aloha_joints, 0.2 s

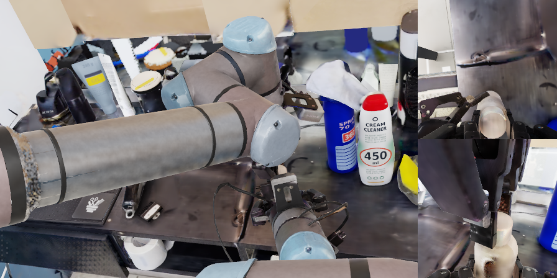R joints 117 -41 101 -210 -79 -186, 620 217 73, 66 56 -50, 64 -77 0, 47. L joints 70 -68 94 -116 -90 59, 623 224 136, 0 -1 -100, 98 21 0, 35. Camera 87 -176 844, 53 54 -66, 54 -81 -23
[1.229, -1.185, 1.638, -2.028, -1.564, 1.029, 0.39, 2.040, -0.718, 1.768, -3.668, -1.376, -3.239, 0.54]

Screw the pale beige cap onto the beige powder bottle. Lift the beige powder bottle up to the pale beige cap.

[1.228, -1.178, 1.636, -2.025, -1.567, 1.237, 0.00, 2.040, -0.718, 1.768, -3.668, -1.376, -3.239, 0.08]
